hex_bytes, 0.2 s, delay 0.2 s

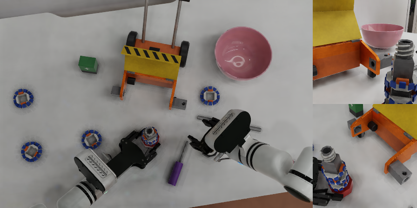R 110 909 168, -45 80 39, 67 2 74, 49. L -23 959 153, 66 39 64, 70 -1 -72, 47. Camera 975, 0 97 25, 100 0 0

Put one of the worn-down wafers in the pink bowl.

8F56D785089386873F2ED800800800800800800FB4
